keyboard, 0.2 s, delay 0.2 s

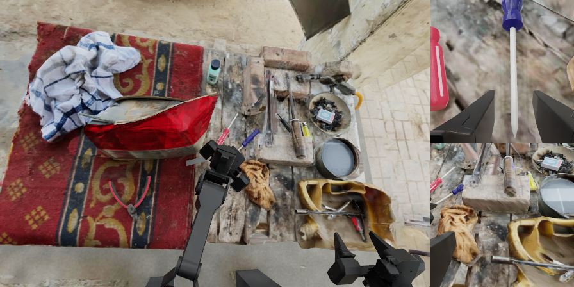R 398 542 -55, -2 61 79, 100 1 2, 86. L 163 815 183, 42 73 54, 70 11 -70, 26. Camera 845, 13 95 28, 99 -13 0

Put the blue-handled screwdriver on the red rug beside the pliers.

L> d1 f3 x26
